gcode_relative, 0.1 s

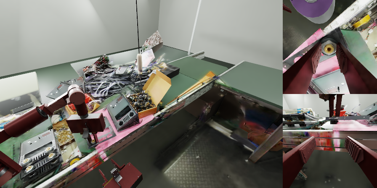R 411 163 8, 68 72 -15, 72 -69 -5, 60. L 528 256 53, -15 -9 -98, 2 100 -9, 26. Base. Camera 139 0 638, 81 -1 -58, -1 -100 0

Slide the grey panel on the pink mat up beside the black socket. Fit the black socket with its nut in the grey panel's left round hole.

T1 G91 G1 X0.0 Y0.0 Z0.0 A0.0 B0.0 C0.0 S60.1
T2 G91 G1 X2.4 Y1.2 Z-4.2 A0.0 B0.1 C-0.2 S0.0
